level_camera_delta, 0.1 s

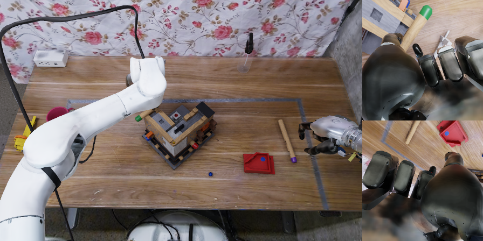R 379 770 350, -26 97 -2, 9 0 -100, 30, tips 1 -151 239, 2 -190 240, 9 -150 145, 31 -152 139, 49 -153 126. L -110 843 534, 12 92 -38, -62 37 70, 26, tips -33 153 225, -31 189 223, -17 159 128, 3 163 122, 21 171 111. Camera 1041, 0 87 49, 100 0 0

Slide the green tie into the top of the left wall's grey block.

R500500500500500500502t500500500i500500500m500500500 L497480509502500501503t500501500i500500500
